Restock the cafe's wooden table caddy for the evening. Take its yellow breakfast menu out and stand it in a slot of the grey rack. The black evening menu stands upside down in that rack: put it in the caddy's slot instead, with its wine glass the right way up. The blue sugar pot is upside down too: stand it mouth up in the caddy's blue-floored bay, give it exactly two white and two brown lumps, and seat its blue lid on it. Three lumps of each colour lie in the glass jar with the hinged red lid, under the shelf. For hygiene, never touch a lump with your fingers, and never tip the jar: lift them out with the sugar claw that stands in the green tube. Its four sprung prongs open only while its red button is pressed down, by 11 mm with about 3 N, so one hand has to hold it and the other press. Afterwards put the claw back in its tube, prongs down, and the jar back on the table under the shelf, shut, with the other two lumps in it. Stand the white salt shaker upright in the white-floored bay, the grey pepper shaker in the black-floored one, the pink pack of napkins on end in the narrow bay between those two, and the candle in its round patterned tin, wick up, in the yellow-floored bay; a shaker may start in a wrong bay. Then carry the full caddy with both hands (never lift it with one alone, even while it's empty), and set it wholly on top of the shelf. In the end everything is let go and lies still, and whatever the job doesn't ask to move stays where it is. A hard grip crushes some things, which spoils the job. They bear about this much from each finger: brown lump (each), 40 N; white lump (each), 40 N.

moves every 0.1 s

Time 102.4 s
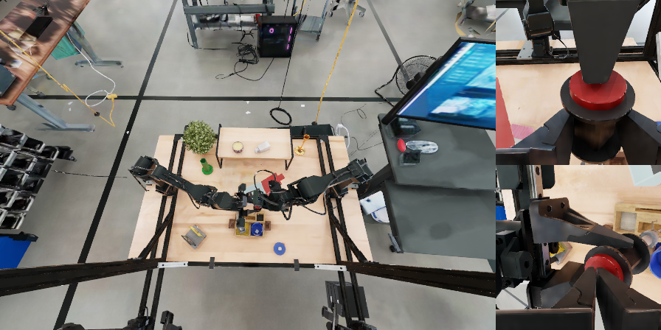C565 R509698293437577504577563497000 L510706294594535497497499400025

R500496513 L499494513
R500495513 L499495513
R500496512 L499495513
R500496512 L498494512
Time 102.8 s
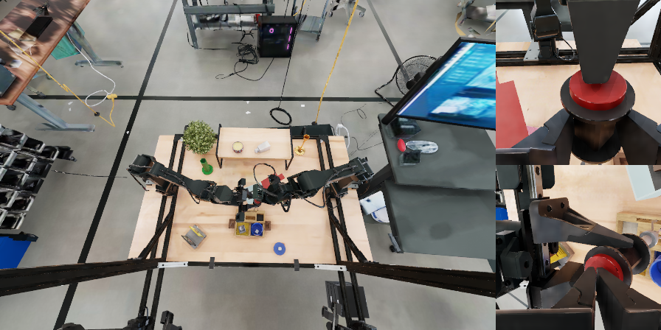C565 R508695299437577504577563497000 L510704300594535497497499400025

R500498508 L499496507
R500498507 L500497507
R500498508 L499495507
R500499509 L499496509
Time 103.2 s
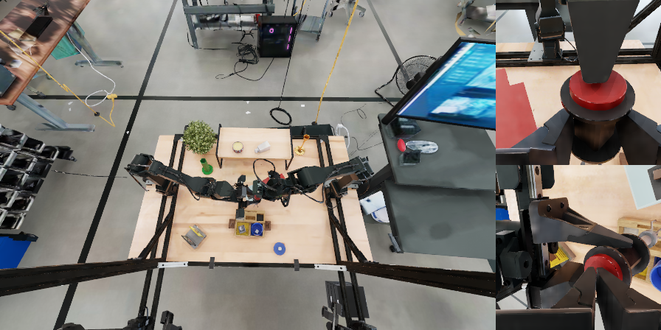C565 R508694302437578504578563497000 L510703303594535496497499400025

R500498508 L499496508
R500498506 L500496507
R500498506 L500495506
R500498506 L500496505
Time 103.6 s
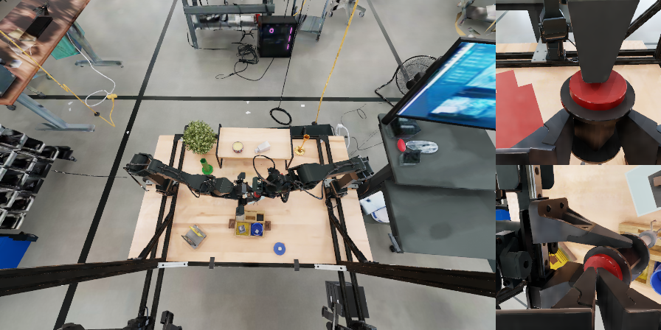C565 R508693305437578504578563497000 L510701306593535497497499400025

R500500504 L499497504
R500500503 L500497504
R500499504 L500498504
R500500505 L500497505
